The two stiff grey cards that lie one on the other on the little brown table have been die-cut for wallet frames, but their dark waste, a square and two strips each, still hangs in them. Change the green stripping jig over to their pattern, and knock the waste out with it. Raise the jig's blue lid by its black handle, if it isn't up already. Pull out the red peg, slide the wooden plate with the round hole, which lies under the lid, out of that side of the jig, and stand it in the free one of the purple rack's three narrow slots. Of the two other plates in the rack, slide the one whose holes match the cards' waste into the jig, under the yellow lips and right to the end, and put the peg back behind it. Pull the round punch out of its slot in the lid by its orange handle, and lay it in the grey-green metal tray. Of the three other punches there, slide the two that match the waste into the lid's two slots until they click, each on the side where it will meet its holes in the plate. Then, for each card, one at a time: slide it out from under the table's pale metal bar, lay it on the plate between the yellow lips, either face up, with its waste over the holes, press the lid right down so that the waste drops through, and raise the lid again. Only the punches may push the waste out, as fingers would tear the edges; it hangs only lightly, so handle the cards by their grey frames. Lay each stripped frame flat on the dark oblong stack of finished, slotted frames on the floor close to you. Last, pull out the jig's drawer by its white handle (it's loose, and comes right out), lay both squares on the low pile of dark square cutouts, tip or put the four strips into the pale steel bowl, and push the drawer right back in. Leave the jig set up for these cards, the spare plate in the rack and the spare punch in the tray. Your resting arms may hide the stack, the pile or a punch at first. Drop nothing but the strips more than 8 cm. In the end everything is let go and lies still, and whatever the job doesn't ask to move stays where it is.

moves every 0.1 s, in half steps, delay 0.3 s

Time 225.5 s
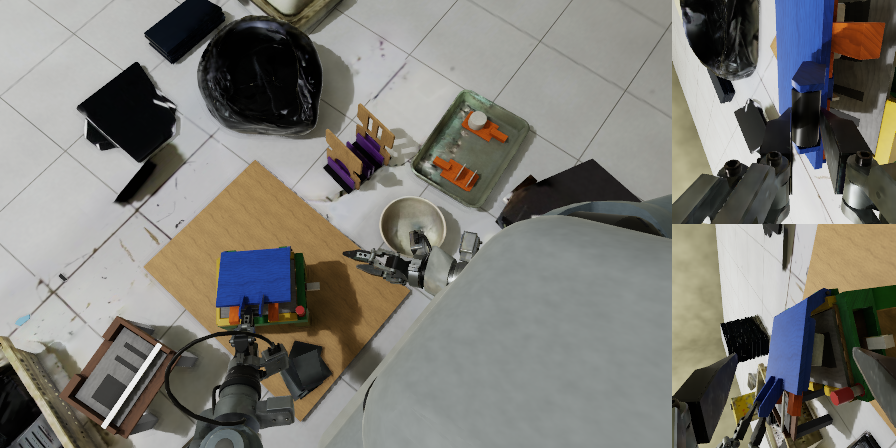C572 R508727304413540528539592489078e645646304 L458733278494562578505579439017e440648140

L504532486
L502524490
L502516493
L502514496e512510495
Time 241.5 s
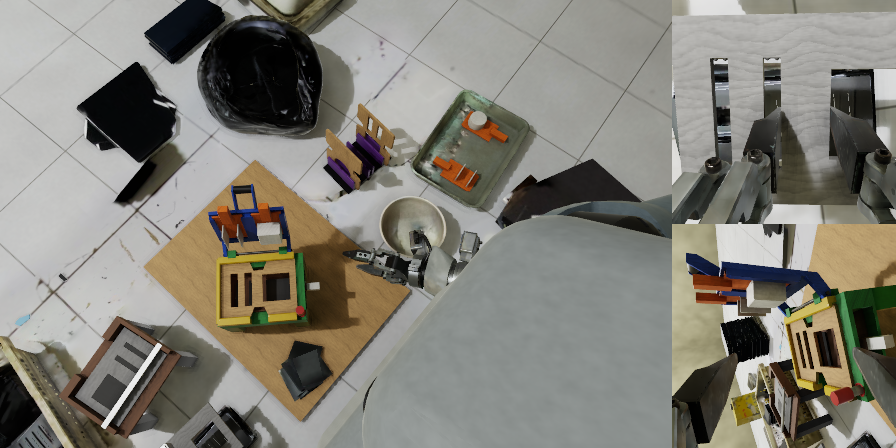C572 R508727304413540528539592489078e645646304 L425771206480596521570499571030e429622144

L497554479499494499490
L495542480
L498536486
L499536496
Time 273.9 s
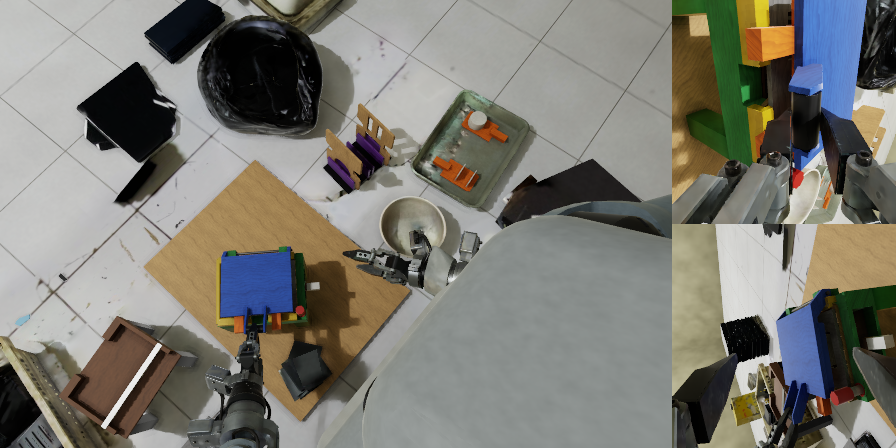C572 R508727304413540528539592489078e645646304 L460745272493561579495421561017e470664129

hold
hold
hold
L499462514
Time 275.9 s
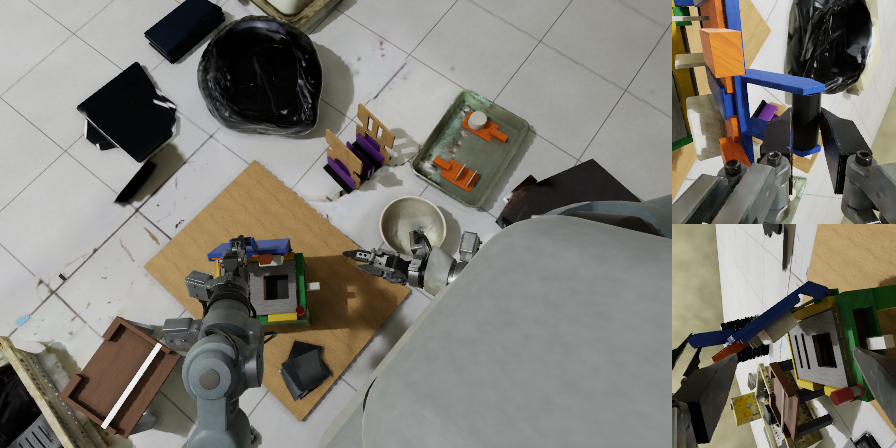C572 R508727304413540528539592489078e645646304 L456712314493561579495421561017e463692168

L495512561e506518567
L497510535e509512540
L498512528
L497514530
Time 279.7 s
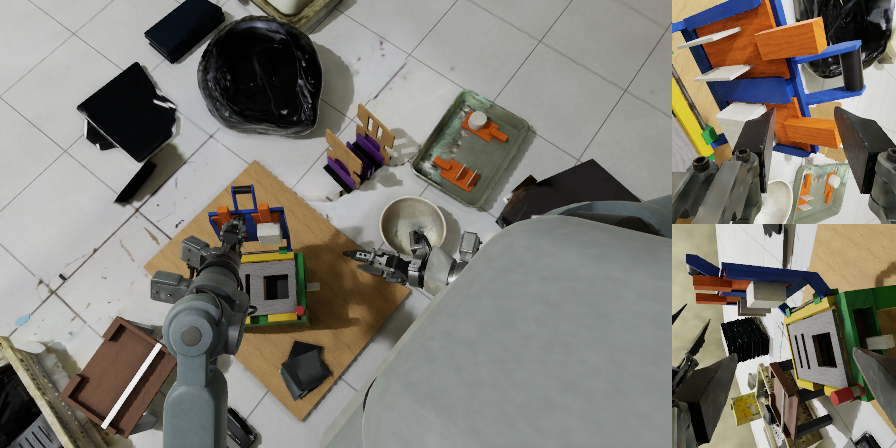C572 R508727304413540528539592489078e645646304 L456716317503570571526431567038e450688177

L499538472486530520500
L497540473486530520500
L499540474488530519500
L501540477488530519500e452456506
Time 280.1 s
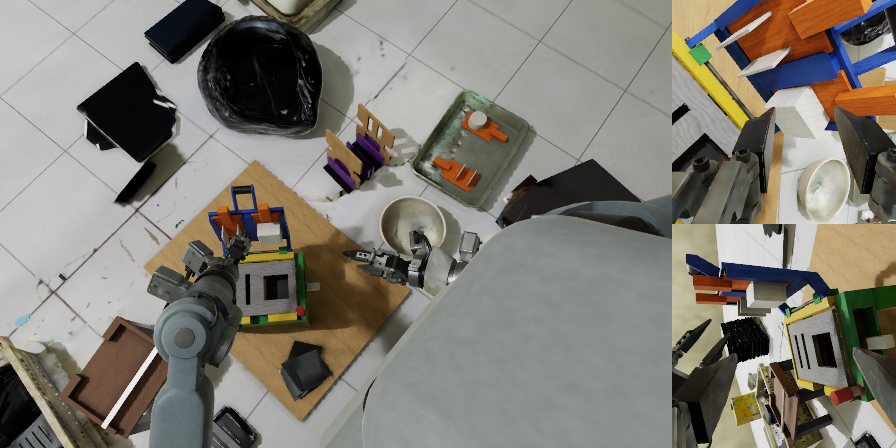C572 R508727304413540528539592489078e645646304 L456723310507577563551443564038e444683175

L501542477486530518500e446450511
L497542476486530520500
L498542477486530520500
L504544478485530519500e465468524
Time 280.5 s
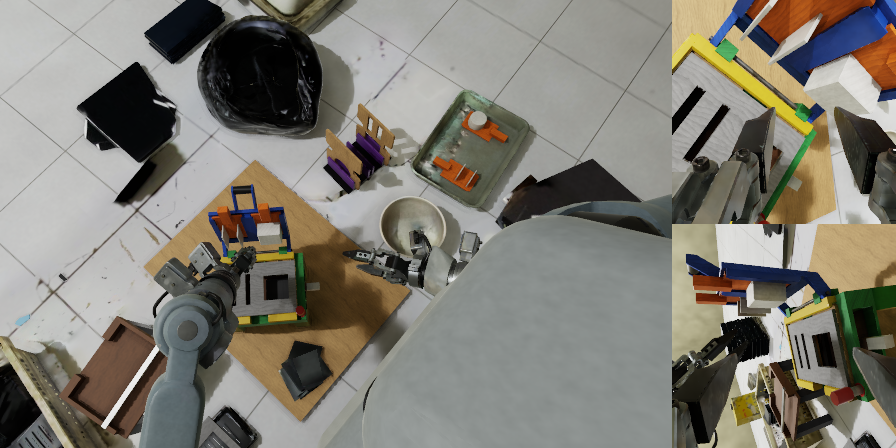C572 R508727304413540528539592489078e645646304 L456731305509584554572457555038e437677177

L504542480488530519500e444442531
L498544477486532520500
L496546474485532522500
L497540479486528518500e452436548
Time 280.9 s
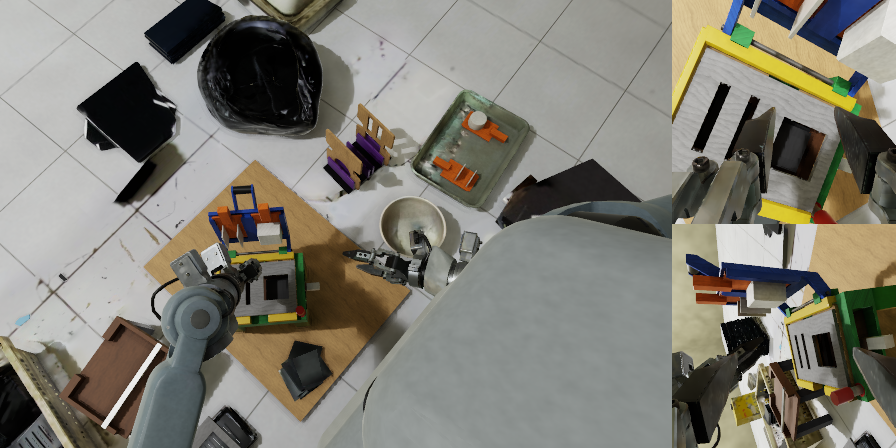C572 R508727304413540528539592489078e645646304 L456739301507589545587473540038e429669182

L500534482489524515500e463444546
L495526486491518514500
L501516489494510508500
L500514494495508507500e484470525
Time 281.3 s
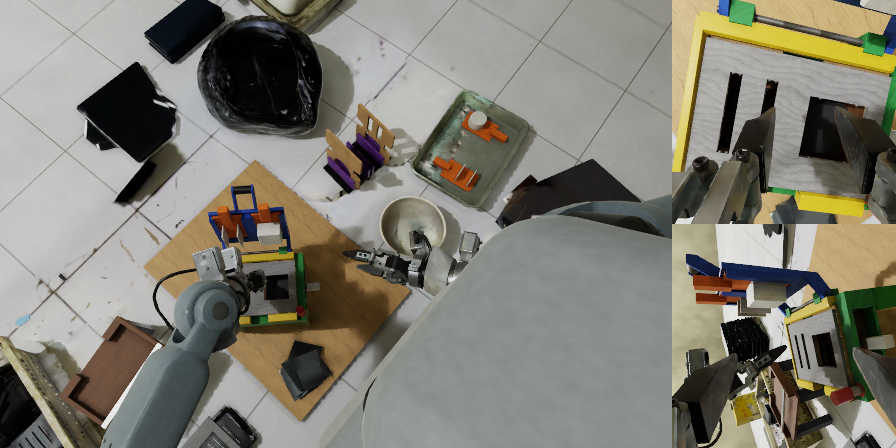C572 R508727304413540528539592489078e645646304 L455747298503593536597488523038e420658189

L500514492494510505500e481462530
L498514491495512507500
L498516491495510507500
L503516489494510505500e488470529
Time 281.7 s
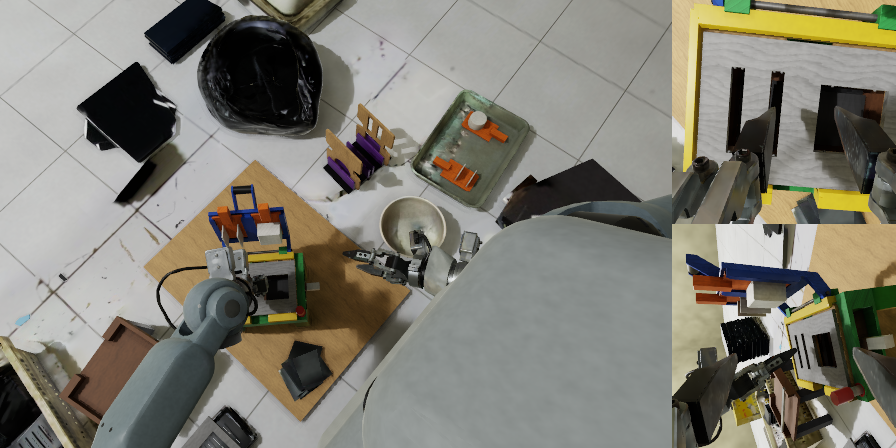C572 R508727304413540528539592489078e645646304 L455750296500595532599494516038e417653195

L502514493494510505500e484460536
L495508494497506505500
L499504496
hold
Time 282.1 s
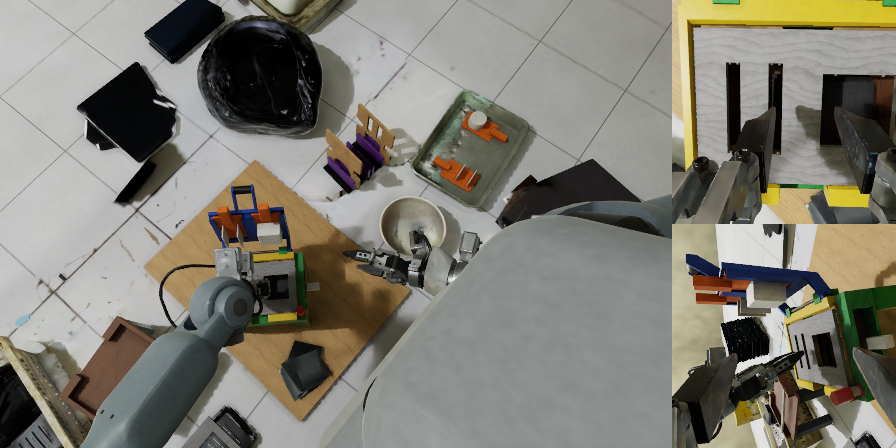C572 R508727304413540528539592489078e645646304 L455752295498596529600500509038e416649199

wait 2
L501512499
L503522500500500497500
L504518499e495478521
L500516497e491468529
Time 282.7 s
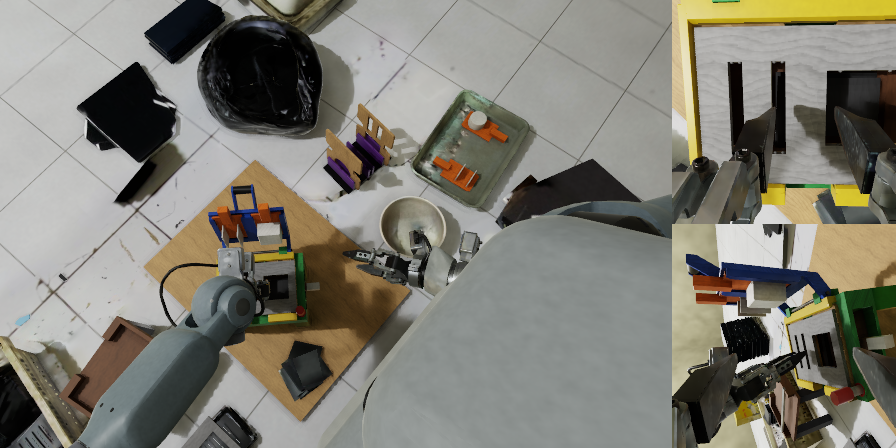C572 R508727304413540528539592489078e645646304 L455753295497596529600501508038e415646202

L497514500
L499518496
L501510499e496476525
L501510499e494468532
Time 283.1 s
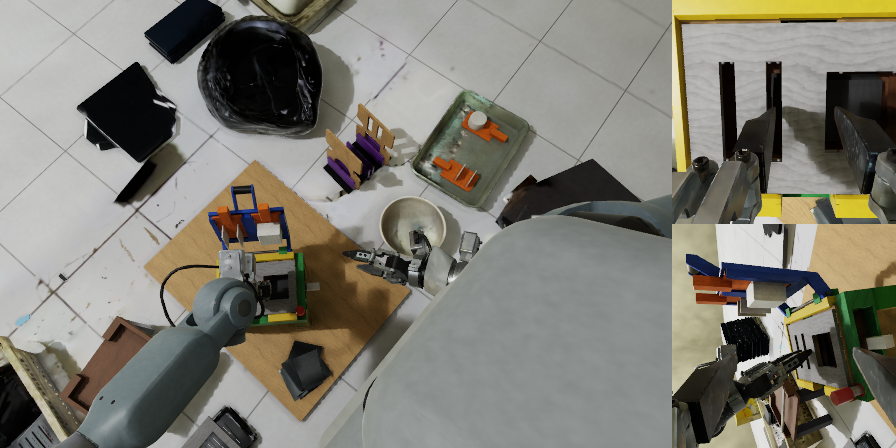C572 R508727304413540528539592489078e645646304 L455757295498596529600499509038e414643206

L496512501
L496516498
L501510499500502500462e499482523
L501504499500502500462e497472527
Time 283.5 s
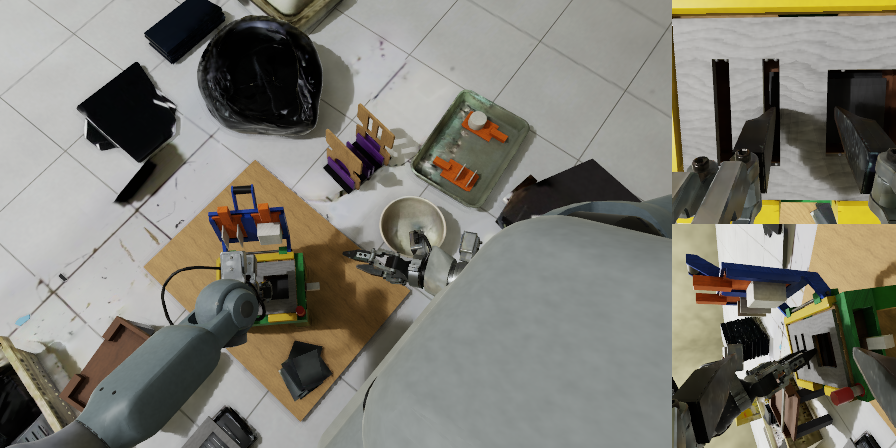C572 R508727304413540528539592489078e645646304 L455759295498596529600499508038e413640210

L499500499499500501472
L499500499499500499471
L500502500500500500471
hold
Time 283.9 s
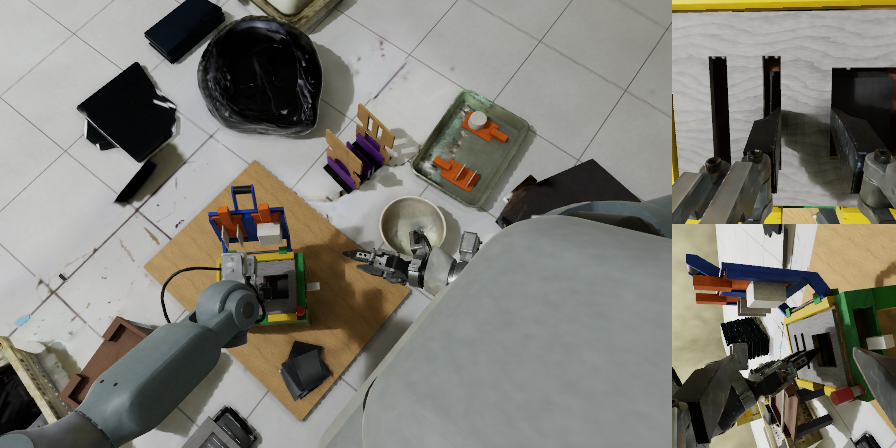C572 R508727304413540528539592489078e645646304 L455760294498596529600500508030e413637212

hold
hold
L500494500498500507490
L499486499498500515490
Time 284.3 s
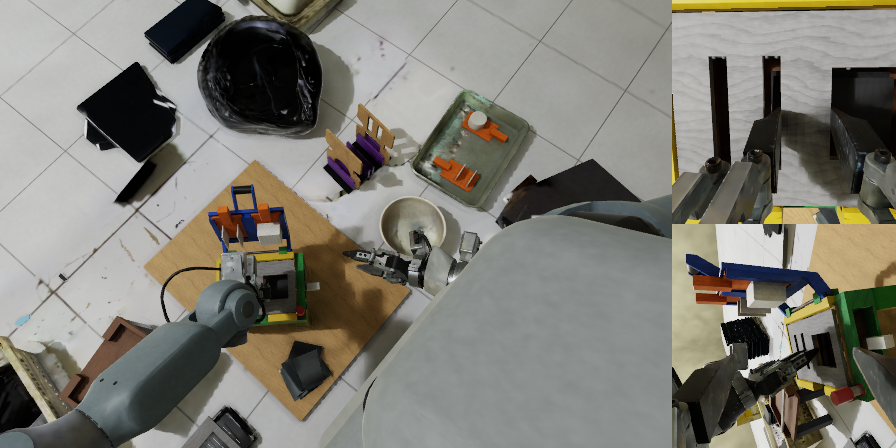C572 R508727304413540528539592489078e645646304 L455760295498596529600499508030e413637213

L492486500498500510490
L487488501e496468514
L477474499e491452502
L472460496
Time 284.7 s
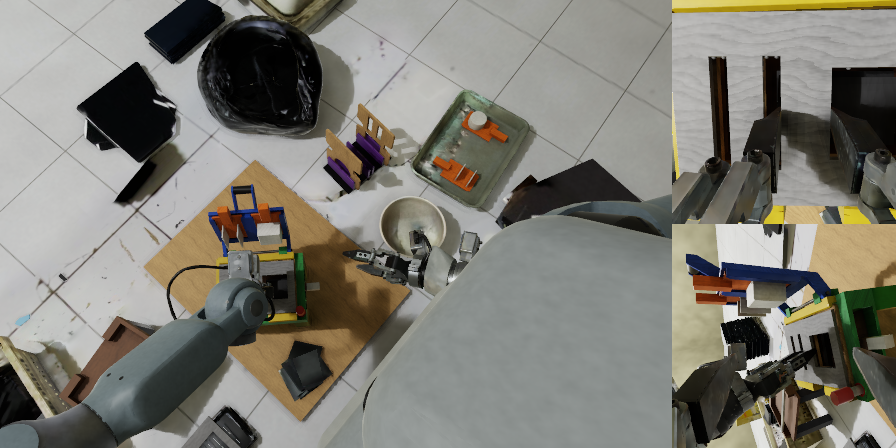C572 R508727304413540528539592489078e645646304 L455758294492596528599506508030e413635215

L467454481502502493490
L465454470502500487490
L458464457502496493490e489444440
L471474453502496496490e494450449
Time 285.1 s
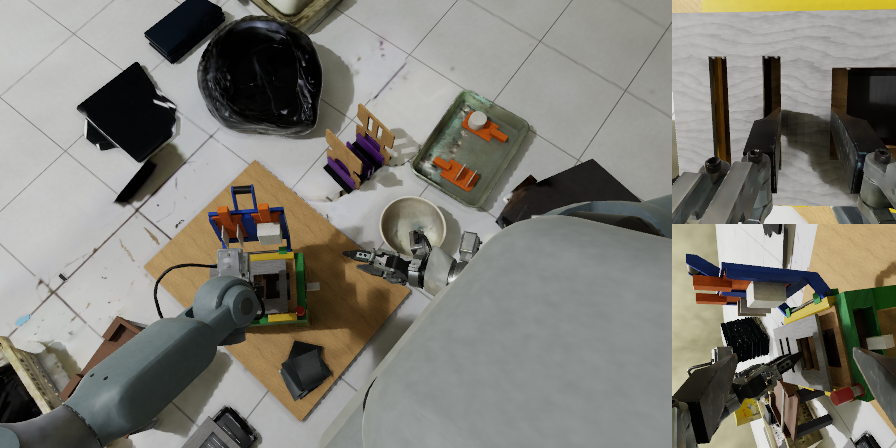C572 R508727304413540528539592489078e645646304 L450752293495596528600503508030e412628212

L479488438500492497490
L482496432500490497490
L488502430500490497490
L488502433501488499490
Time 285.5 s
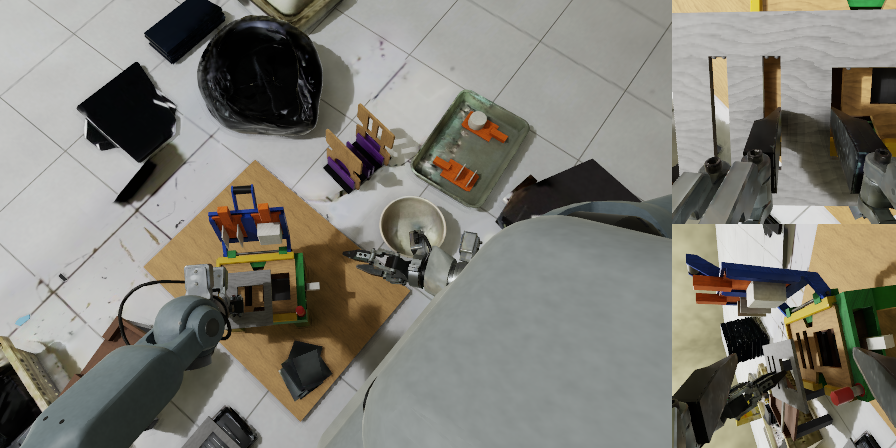C572 R508727304413540528539592489078e645646304 L442746283497596529599500512030e410620198

L488502430501488499490
L488502430501488499490e511488431
L493502453500492497490e508488458
L493506453500492497490
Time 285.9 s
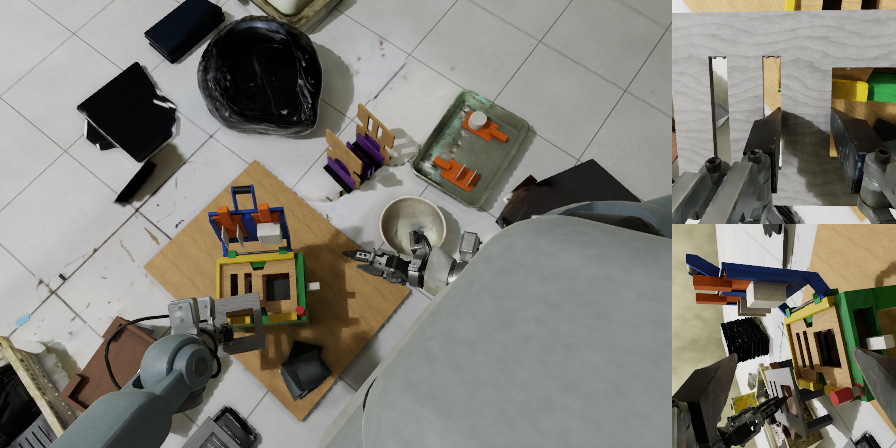C572 R508727304413540528539592489078e645646304 L439747268495596529598499521030e411618185

L486508443501488499490
L488512427501484499490
L495506453501490499490
L495512453499490499490
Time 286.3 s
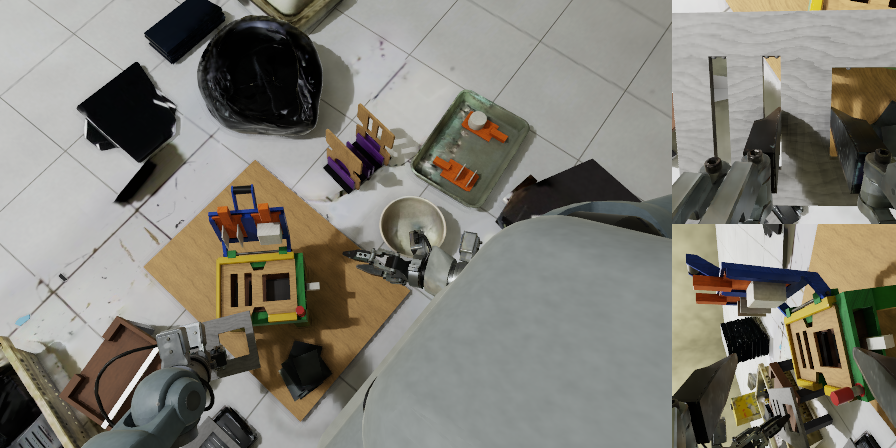C572 R508727304413540528539592489078e645646304 L436748256493595529596498528030e414617173

L487516444501486499490
L487522428500482497490
L496516450499488499490
L493516456499488499490
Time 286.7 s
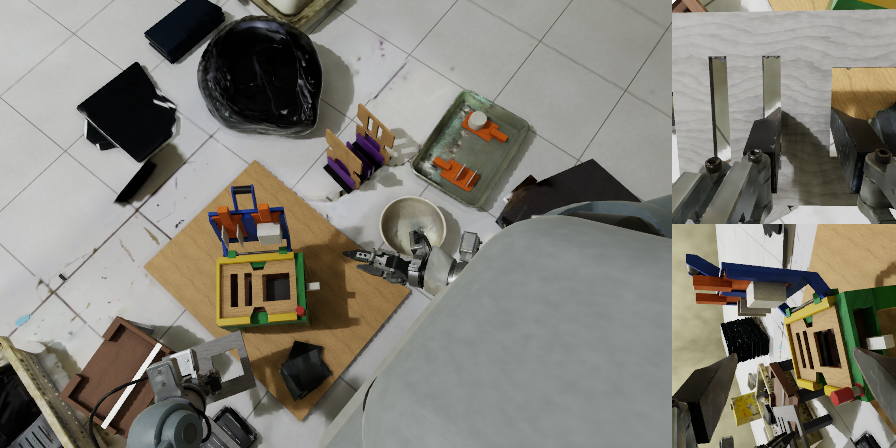C572 R508727304413540528539592489078e645646304 L433751245490595529593498537030e418618162

L487520447500484500490e530512449
L485528430499480499490e536512444
L491520454501486499490
L488520457500486500490
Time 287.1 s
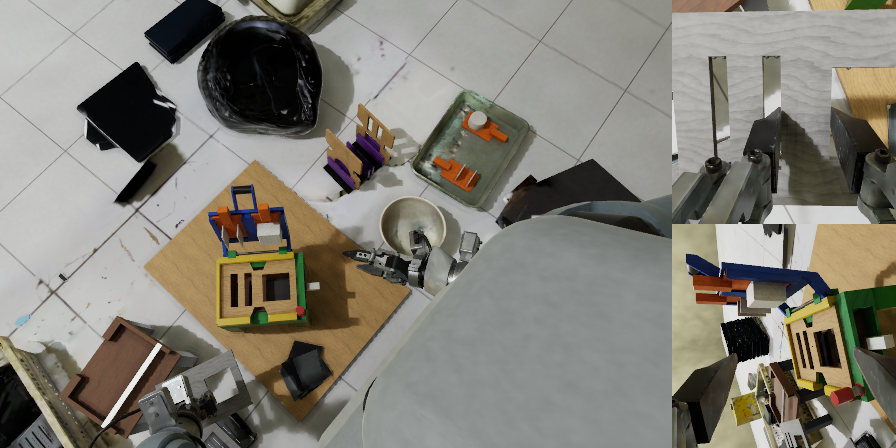C572 R508727304413540528539592489078e645646304 L431755234488595528589498546030e423618152

L489528446499482499490
L485534433497480500490
L490524453497488500490
L493526453499488499490
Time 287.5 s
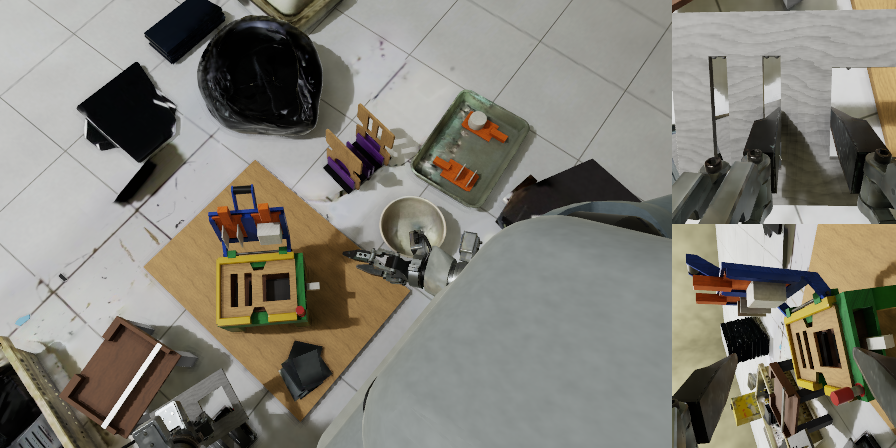C572 R508727304413540528539592489078e645646304 L428759223485595526582498557030e427620145

L487532447500482500490
L487540431497480500490
L491526454497488500490
L491530457497488500490
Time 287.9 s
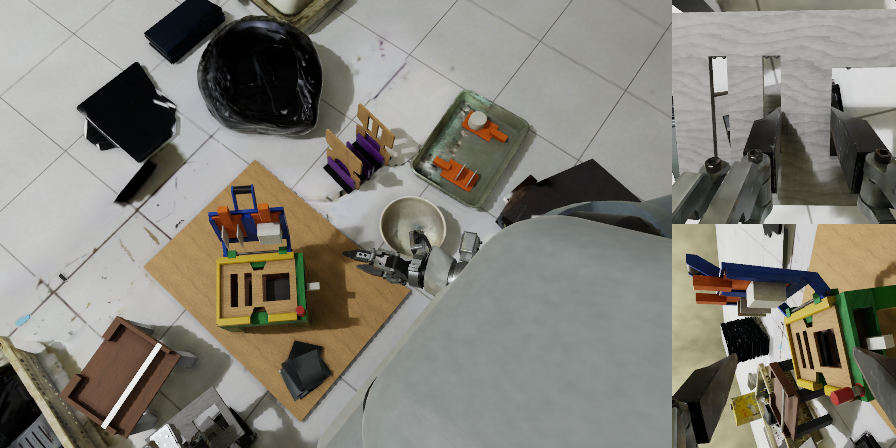C572 R508727304413540528539592489078e645646304 L426765213482595524575498566030e429620143

L487540453497484500490
L494534457496490498490
L496542471499494499490e488522516
L494552481500492500490e481532530
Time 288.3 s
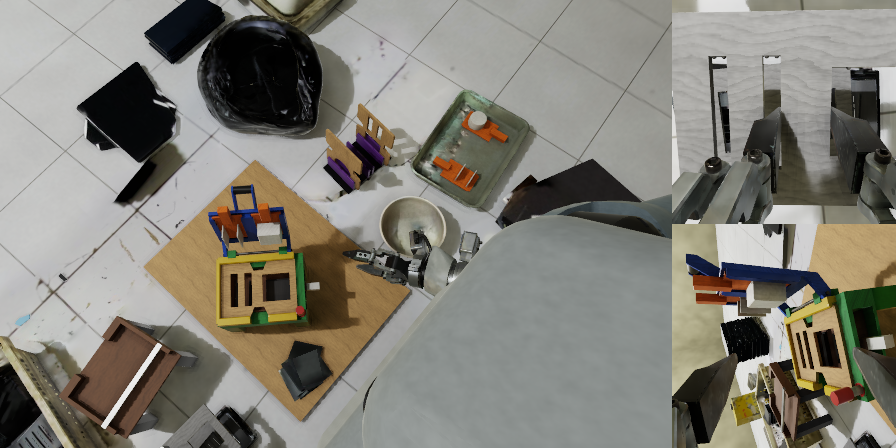C572 R508727304413540528539592489078e645646304 L423772203479596520567499574030e429622144

L495542483
L499536493
L497536500
L497532500
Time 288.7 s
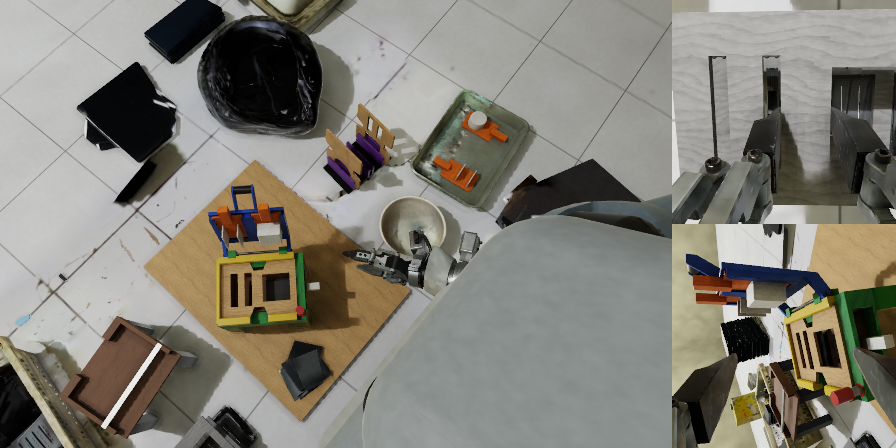C572 R508727304413540528539592489078e645646304 L423780198478596518564500577030e426626148

L497526500
L499522501
L499518501
L499514501
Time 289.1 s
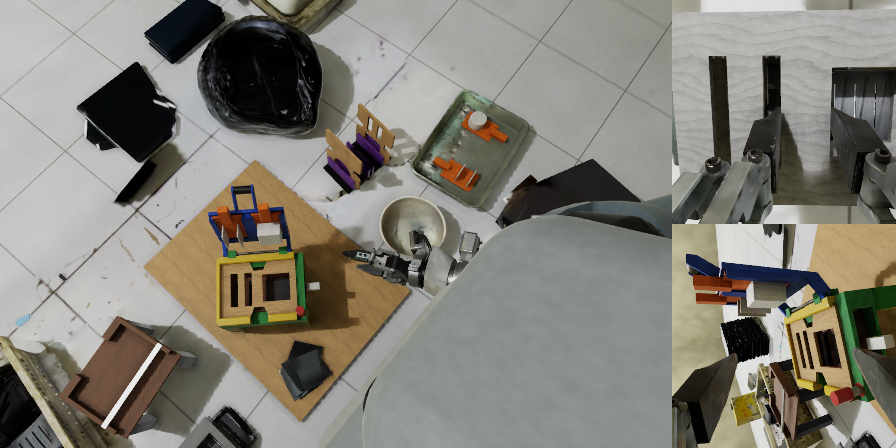C572 R508727304413540528539592489078e645646304 L423787198478596518564500577030e423630153

L499514501
L498514504
L498514504
L498508504
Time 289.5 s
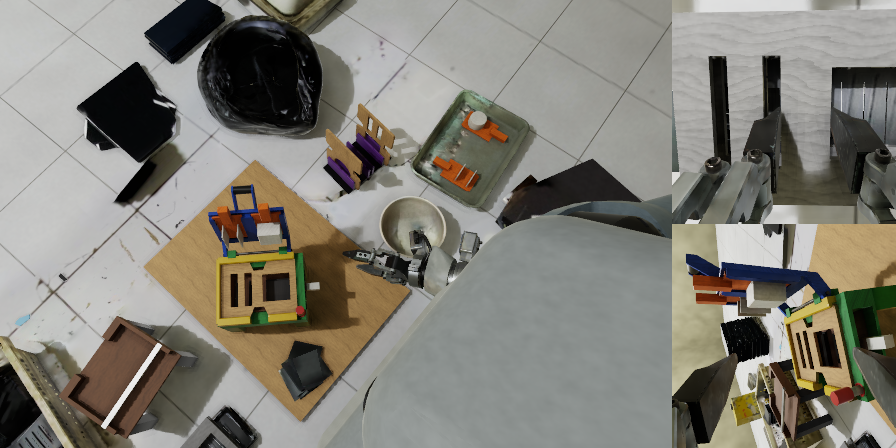C572 R508727304413540528539592489078e645646304 L423790198478596518564500577030e422633156

L498502504
hold
hold
hold
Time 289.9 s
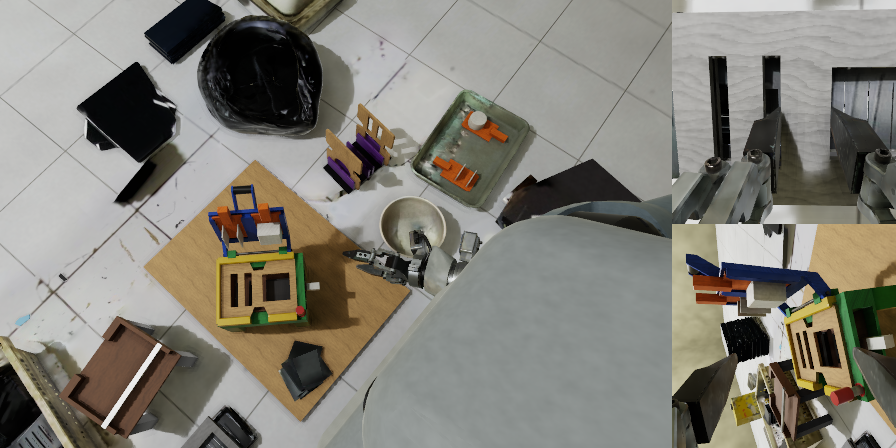C572 R508727304413540528539592489078e645646304 L423792197478596518564500577030e421634158

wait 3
L500500500500500500514
L500500500500500500508
L500500500500500500506
hold
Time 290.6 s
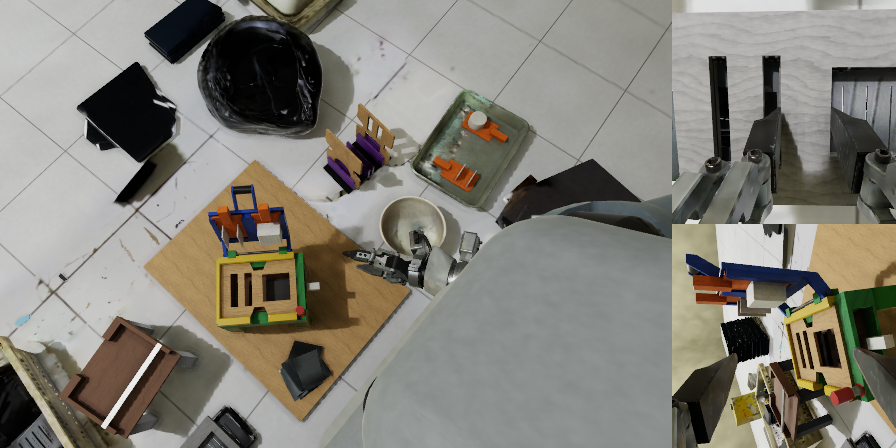C572 R508727304413540528539592489078e645646304 L423792198478596518564500577030e421634158

hold
hold
R495518497511494498495 L501470499
R488536495524486497495 L500440500
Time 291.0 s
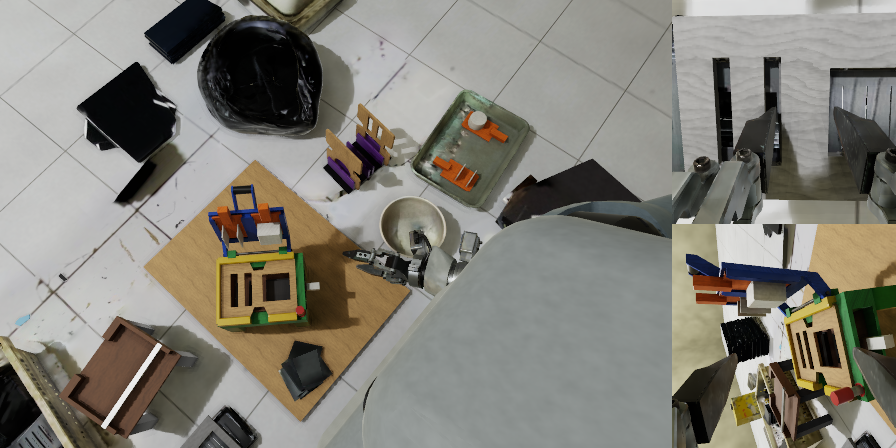C572 R508727304413540528539592489078e645647304 L423792198478596518564500577037e422633156

R493532498517490498500 L501452501
R494534500519488497491 L509464516501502499500
R489540494527482497491e493532480 L515462519501504499500
R490544495527484497494e491534475 L524460535504508499500
R494540503523488496500 L534464550504512496500
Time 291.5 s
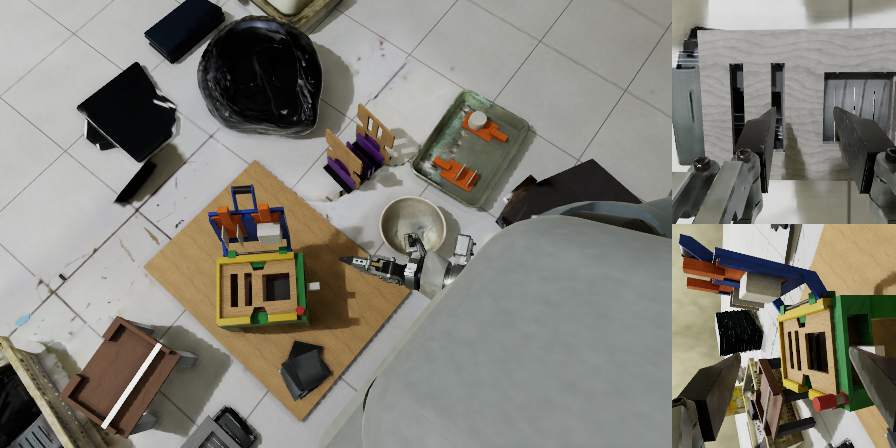C572 R505732303411537525540591507071e643652302 L423783199479596518565500576037e424628151

R494530503519488497500 L533470549504512496500
R494524500517488498491 L528470550504512496500e508500488
R495522497520488498491 L534468553503512497500e508502491
R495522497520488498494e493518490 L535466560506512497500
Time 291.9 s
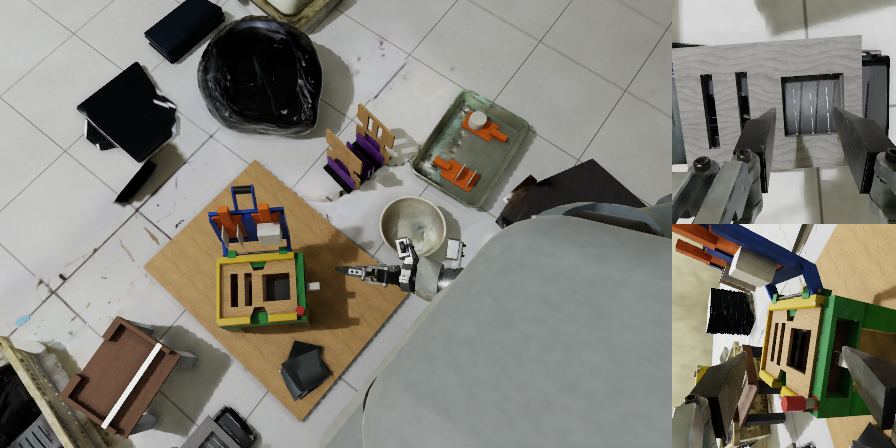C572 R503739302409535522540588527065e642657300 L428776207482596522570496571037e426625148

R497518500511494498500e498512486 L528478540504508496500
R498516504511494498500 L523476541503508497500
R496516501517490498500 L530470551503512497500
R496520501520488498500 L535464563506514497500
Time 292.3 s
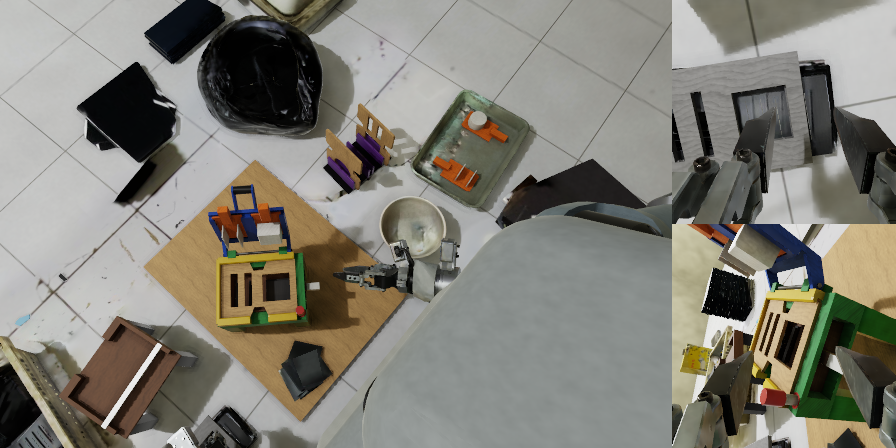C572 R502743301408533519538583540057e640660300 L434770217486596526575493566037e426625147

R497516500511492498500 L523476541504510499500
R497514500511494498500 L525476540503510497500
R497514497517490498500 L530472548503512497500
R496518498520488498500 L533464561506514497500
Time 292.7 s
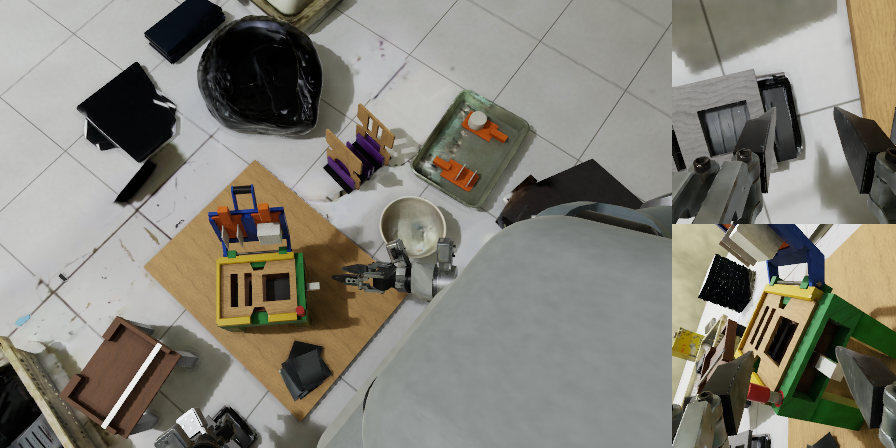C572 R501745301407532516536578552057e639662300 L440765226490595529580490559037e425625149

R499514501514492498500e498510491 L522476539503510497500e500506503
R499514501511494498493e499508490 L522476539503510497500e498508504
R499514501516490497493 L529472547504510496500
R497518503519488497495 L536466559504514496500
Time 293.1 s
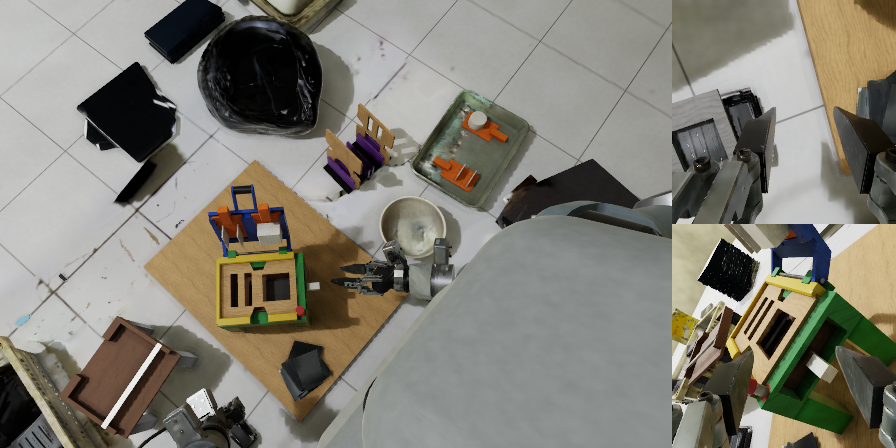C572 R500748300406531513532570563057e637664301 L446760235495595532584487552037e423626152

R499512501513492499500 L522476539504510499500
R500512500513494499500 L522474542504510499500
R497512497517490498500 L530470548503512497500
R494516500519488497500 L533462561506514497500
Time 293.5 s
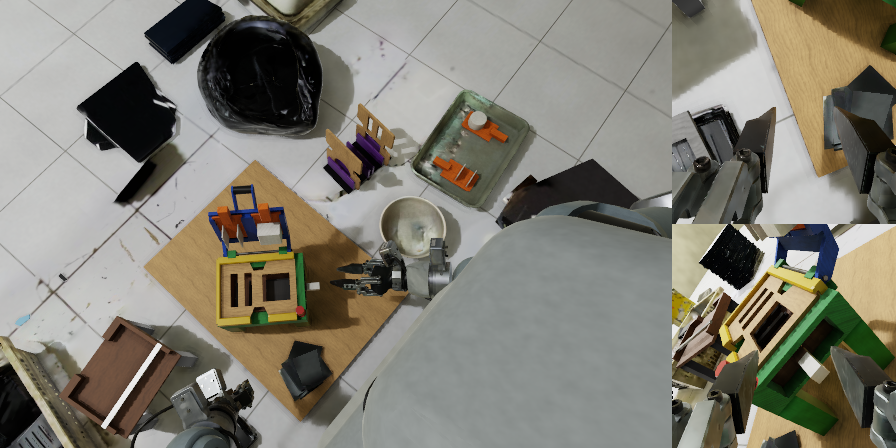C572 R500750300406531510528563573050e637665301 L451754244500594534588484545037e421627156

R496512501511492498500 L521476538504508499500e494510514
R499512501513492499500e497506494 L521478538504510499500e495512515
R499512499517490498500e496508493 L530474546503512497500
R498514504519490497500 L536466559504514496500
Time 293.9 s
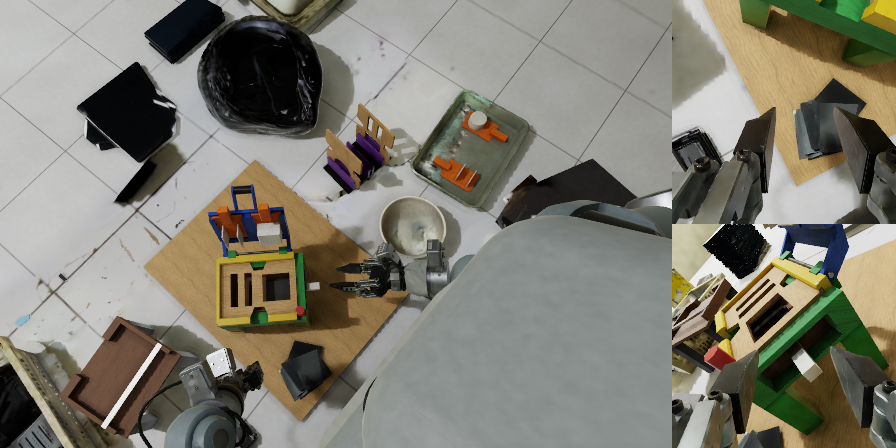C572 R499752300405531507524554581050e635666301 L457749254504593536591481538037e419628161

R498510504513492499500 L522474539504510499500
R497510503513492499492 L518476538504508499500
R499512499516490497492 L526476541503510497500
R499512501514492498494 L523472547504510499500
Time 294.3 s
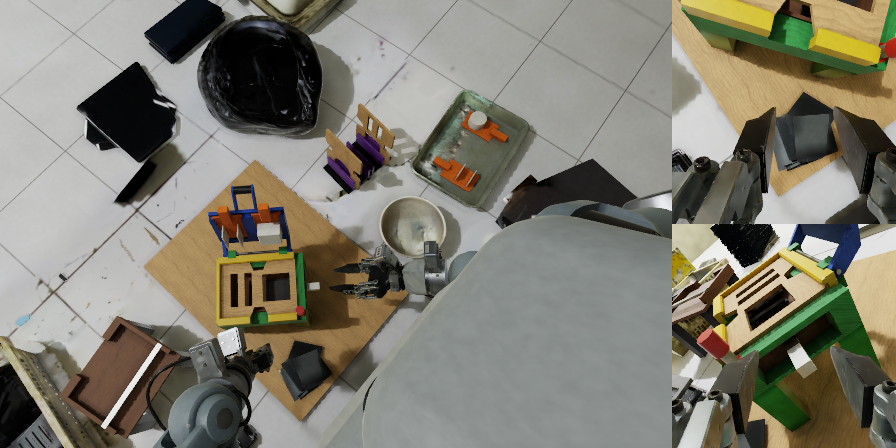C572 R498754300405531504518544588050e635667301 L462744263509592538593478530037e416630167

R499510501510494499500 L515478535503508500500
R500508500507496499500 L511484525503506500500
R496512498517490498500 L504492513
R495518497527482497500
